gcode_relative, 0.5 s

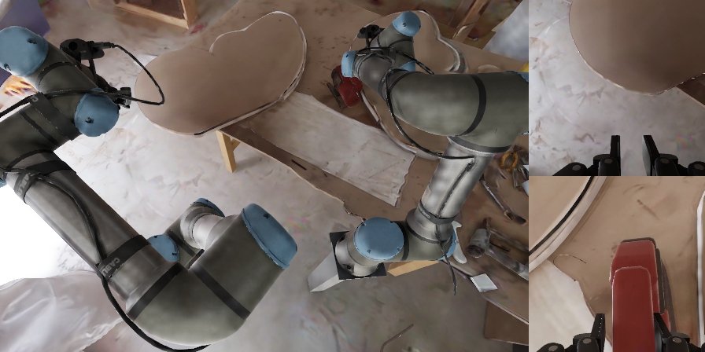R 691 -398 163, 38 25 -89, 19 -96 -18, 41. L 376 369 406, 46 -3 -89, 2 -100 4, 22. Camera -168 13 965, 46 -2 -89, -8 -100 -2

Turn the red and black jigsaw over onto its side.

T1 G91 G1 X-6.6 Y23.1 Z-1.4 A-8.3 B-1.7 C0.2 S41.7
T2 G91 G1 X0.0 Y0.0 Z0.0 A0.0 B0.0 C0.0 S21.8
